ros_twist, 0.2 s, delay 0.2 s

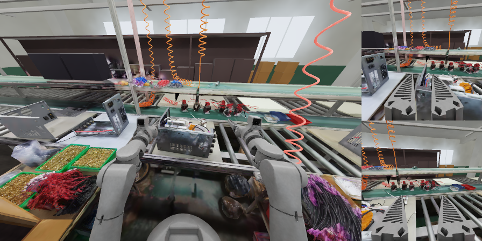R 592 -353 353, 95 -24 -21, -25 -97 0, 119. L 602 201 353, 98 -1 -18, 0 -100 0, 59. Base. Camera 49 24 717, 84 0 -55, 0 -100 0

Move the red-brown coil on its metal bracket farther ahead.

right_twist: {linear: {x: 0.000, y: 0.000, z: 0.000}, angular: {x: 0.00, y: 0.00, z: 0.00}}
right_gripper: {position: 0.119}
left_twist: {linear: {x: 0.000, y: 0.000, z: 0.000}, angular: {x: 0.00, y: 0.00, z: 0.00}}
left_gripper: {position: 0.059}
cmd_vel: {linear: {x: 0.051, y: -0.010}, angular: {z: 0.05}}
